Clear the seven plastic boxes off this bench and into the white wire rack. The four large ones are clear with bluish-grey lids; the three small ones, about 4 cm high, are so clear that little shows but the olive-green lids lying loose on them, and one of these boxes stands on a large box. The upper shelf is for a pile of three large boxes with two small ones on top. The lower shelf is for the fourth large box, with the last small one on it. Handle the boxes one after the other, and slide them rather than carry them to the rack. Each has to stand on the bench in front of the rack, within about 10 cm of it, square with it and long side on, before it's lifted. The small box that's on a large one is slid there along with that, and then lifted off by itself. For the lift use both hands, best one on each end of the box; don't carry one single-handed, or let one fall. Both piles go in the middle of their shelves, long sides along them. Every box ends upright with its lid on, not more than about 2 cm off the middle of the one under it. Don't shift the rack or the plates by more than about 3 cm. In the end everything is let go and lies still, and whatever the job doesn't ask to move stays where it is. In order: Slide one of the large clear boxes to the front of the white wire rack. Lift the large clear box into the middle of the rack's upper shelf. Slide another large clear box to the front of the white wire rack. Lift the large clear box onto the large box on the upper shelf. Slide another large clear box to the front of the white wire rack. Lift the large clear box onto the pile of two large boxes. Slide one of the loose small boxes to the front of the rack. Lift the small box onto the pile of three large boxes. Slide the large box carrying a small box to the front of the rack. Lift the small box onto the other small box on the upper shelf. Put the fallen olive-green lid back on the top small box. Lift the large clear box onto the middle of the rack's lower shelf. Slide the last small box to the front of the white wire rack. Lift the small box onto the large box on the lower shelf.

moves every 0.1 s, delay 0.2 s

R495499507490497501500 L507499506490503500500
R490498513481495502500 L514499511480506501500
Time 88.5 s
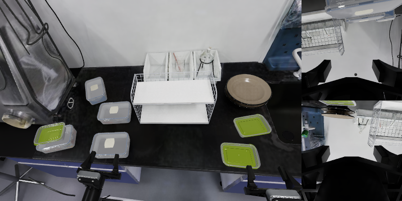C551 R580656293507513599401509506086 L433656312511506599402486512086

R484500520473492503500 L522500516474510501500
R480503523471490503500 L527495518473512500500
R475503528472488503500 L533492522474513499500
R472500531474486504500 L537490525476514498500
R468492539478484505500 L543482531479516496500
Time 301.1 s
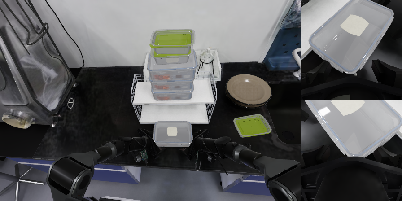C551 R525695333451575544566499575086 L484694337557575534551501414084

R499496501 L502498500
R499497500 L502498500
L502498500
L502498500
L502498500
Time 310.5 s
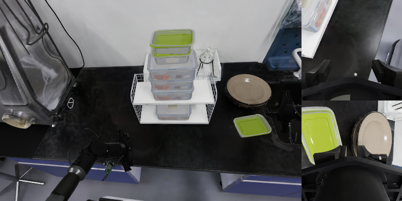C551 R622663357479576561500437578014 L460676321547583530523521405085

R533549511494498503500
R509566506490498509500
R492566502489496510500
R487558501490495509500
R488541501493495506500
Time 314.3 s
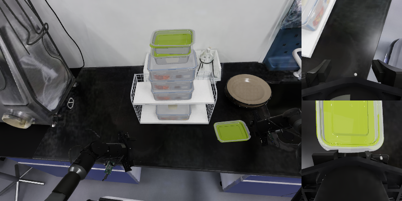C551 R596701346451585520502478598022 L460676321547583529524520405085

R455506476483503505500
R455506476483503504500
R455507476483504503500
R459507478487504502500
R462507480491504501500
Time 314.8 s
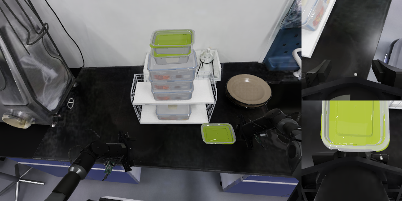C551 R577702340447585506507497600022 L460676321547583529524520405085

R468506484494503501500
R472506486495503501500
R478506488495503501500
R481506488495503500500
R488506489495502500500
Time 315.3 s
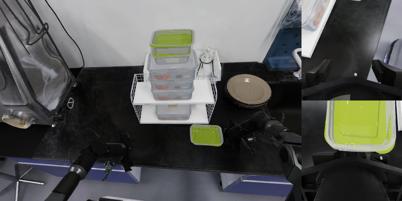C551 R565702337447585506510499600022 L460676321547583529524520405085

R493506489495501500500
R503505489495501501500 L511502500498505500500
R510504489495501501500 L522504499497510500500
R516504488495500501500 L546508498496508492500
R521503487495500501500 L565510498496504484500
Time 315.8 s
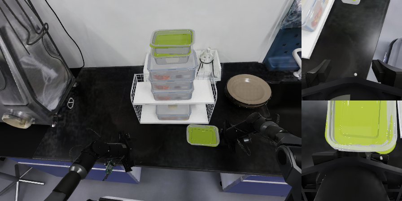C551 R563702337448585506511499599022 L463677320548584525519518404085

R514496476498505509515 L577510499497499481500
R506489466501510516515 L580510500498496482500
R498481459505516521526 L578508501499493487500
R493478460508520523519 L577505502500492490500
R496475464513524518527 L563502507501493494500
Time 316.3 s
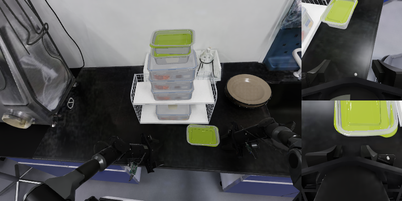C551 R568697328437576519526497597050 L496685318564574520521509403085

R499474468516526513519 L551500511502496496500
R502484473514524507521 L533499511502498498500
R503494477510521504513 L523498509501500498500
R500501484504512503506 L514493505
R496503490500505504500 L510489502502502497500
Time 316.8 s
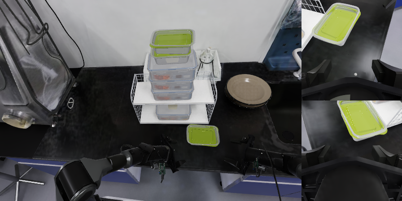C551 R569688318444562554556480581084 L510691321562574525528509404085

R494504493498500505500 L508486500502502496500
R492505493497498506500 L508485499502502496500
R491506493497498506500 L508485499502502496500
R491506492497498507500 L507485499502502496500
R492505493497498506500 L506486499502502496500
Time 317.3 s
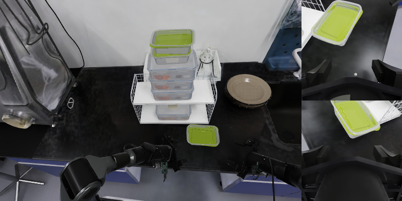C551 R571688317448561560560476577085 L511692322562575525528509405085

R494503496498498505500 L505488499501502497500
R496501498499499503500 L504491499501502497500
R497501498 L502495499
R498500499
hold
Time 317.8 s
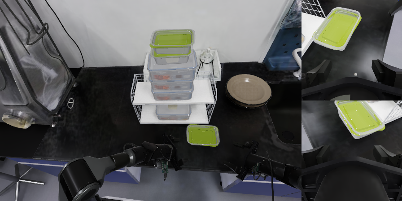C551 R569689315444560557560481578085 L513688322565572525527509404085

hold
L498501500
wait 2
L499502500
hold
R490512517493498504500 L507515514497501501500
R481524534487496508500 L515530529495502502500
R480528539488495506500 L520532533495508499500
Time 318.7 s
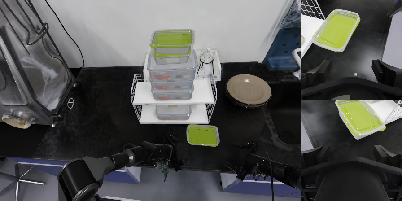C551 R568690316443560556559483579085 L514689322565572524527508404085

R484527535492495503500 L520527529495513496500
R487518524497495500500 L519514518497513495500
R488510518499497499500 L519505511499510496500
R489502514 L518499505500506498500
R490498512 L517497502500503498500
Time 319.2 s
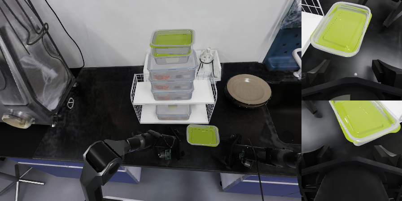C551 R559701327434562542553499585085 L520700334569571512516502401085

R492495509 L515496499
R493494507 L514496497
R493493505503499499500 L513494494499502498500
R492491502503496501500 L513493492499503498500
R488489501504494501500 L511492490499505497500
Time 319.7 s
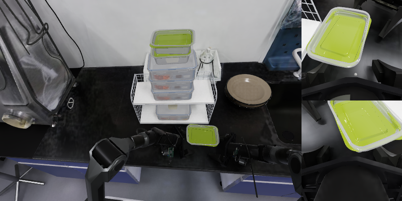C551 R556702329435563542554500584085 L524700335570571511514501401085

R484488500504493502500 L510491488499506496500
R476488501504492501500 L501492488500506495500
R468488502504491501500 L493493488499506494500
R460487503504491500500 L485493488500506493500
R457487505504491500500 L481489489500505491500
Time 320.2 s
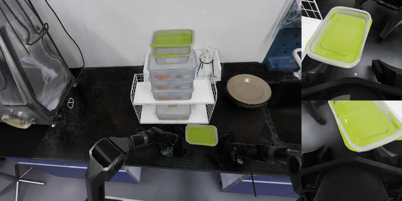C551 R552702329434563540552500585085 L521701335570571510514500401085

R455487506504491500500 L479488490501505490500
R455487507504491500500 L479487491501506490500
R455486508504492500500 L479487491501506490500
R455485508503492500500 L479487491501506490500
R455484508504492499500 L478488490501506490500
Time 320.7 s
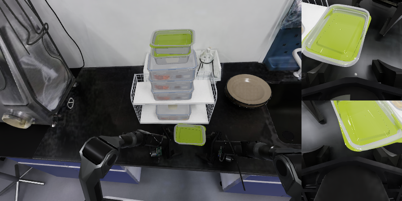C551 R538702331432565535546500589085 L506702336573568510515499401085

R455484507504492499500 L478488490501506490500
R460484506504492499500 L483488490501506490500
R465484505504493500500 L488488489501507491500
R470483505505493500500 L493488489501507492500
R472483505505493500500 L495488488500507492500
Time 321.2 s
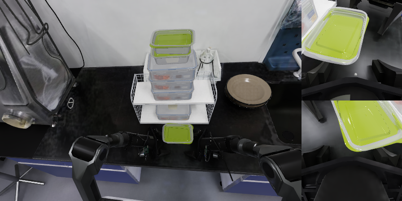C551 R525702334432567530541501591085 L492702337576564512516499401085

R481488504504495499500 L498492490500506495500
R489493503503497498500 L501496493500505497500
R496497503503499498500 L503499495501503499500
R500499505502500497500 L501501498501502500500
R500499504503500497500 L502501498
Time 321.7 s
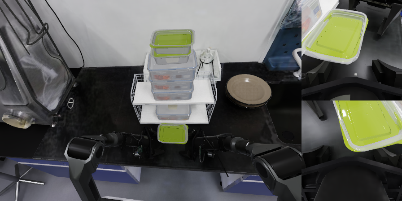C551 R520703334432568528539501592085 L487702338576564512515501401085

R500498504502500498500 L503500497
R501498504502500497500 L504500497
R501498504502500497500 L504500497
R501498503503500497500 L504500497
R501498503502500497500 L503500497
R501498503502500498500 L503500497
R501498503 L503500497
R501498502 L503500497
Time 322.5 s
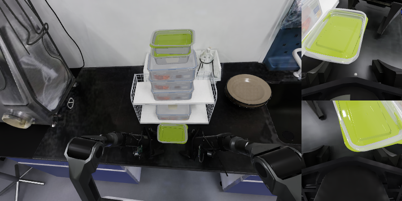C551 R520703335432568528539500592085 L487703338576564512515501401085

R500498502 L503500497
R500498502 L503500497
R500498501 L503500498
R500498501 L502500498
R500498500 L502499498
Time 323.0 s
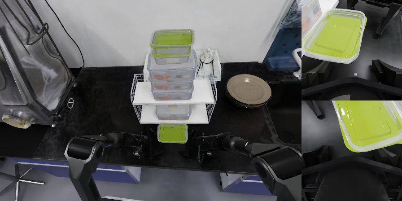C551 R520703335433569529539499592085 L487703338576563512514501401085

R499498500 L502499498
R499498500 L501500498
R499498500 L501500498
R499498500 L501499498
R499498500 L501500498
R499498500
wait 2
R499490500501500502500 L501491500500500499500
R499482500501500504500 L501483500500499498500
R499471500501500506500 L501472501499498496500
R498462500501500509500 L500462504500497494500
R497454499501500511500 L499454506499496493500
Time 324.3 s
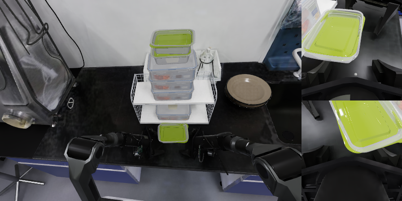C551 R521699336433568531541500591085 L488698337578562511514500401085

R496448499501500513500 L497447508500495492500
R496443500502501514500 L497442511500495492500
R496440501502501515500 L496441513500494491500
R497448508502501513500 L497450519500493492500
R497457514502502511500 L499460523500491494500
